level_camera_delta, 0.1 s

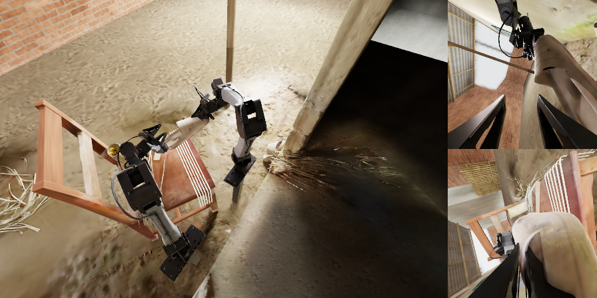R -141 761 679, -87 44 -24, 48 87 -15, 9. L -279 743 580, 59 -8 80, 32 94 -14, 49. Camera 966, 1 84 54, 100 -1 0

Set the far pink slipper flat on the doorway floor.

R495484496499497509491 L500500500500500500499
